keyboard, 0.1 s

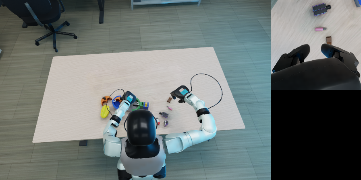R 254 930 425, 0 100 0, -75 0 66, 22, tips -11 67 126, -10 97 123, -47 42 56. L -76 1056 480, -25 93 27, 74 0 68, 0, tips 8 77 122, 8 84 125, 46 40 54. Camera 1105, -2 88 47, 100 2 0

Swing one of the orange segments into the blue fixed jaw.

R> z4 L> r9
